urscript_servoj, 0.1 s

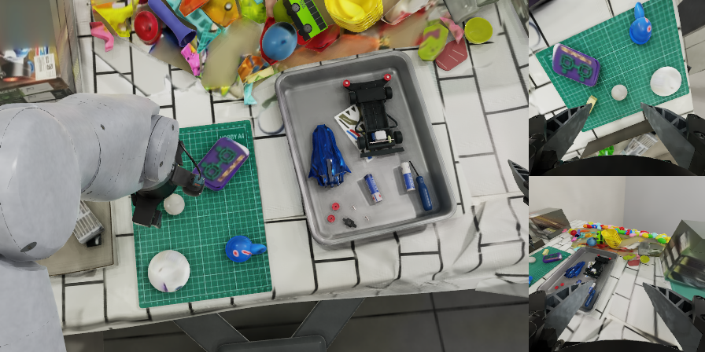R joints -14 21 -20 -112 71 1 19, 356 -385 202, 74 34 -58, 40 -92 -2, 78. L joints -26 -89 81 -97 -72 2 -21, 378 155 75, 0 0 -100, -94 34 0, 78. Camera 155 14 997, 24 -2 -97, -9 -100 0
servoj([-0.2433, 0.3740, -0.3535, -1.9621, 1.2358, 0.0216, 0.3257]) # right
rq_move(0) # right
servoj([-0.4613, -1.5617, 1.4178, -1.6957, -1.2493, 0.0278, -0.3724]) # left
rq_move(0) # left

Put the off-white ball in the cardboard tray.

servoj([-0.4314, -1.5699, 1.4166, -1.6903, -1.2541, 0.0365, -0.3480]) # left
rq_move(81) # left
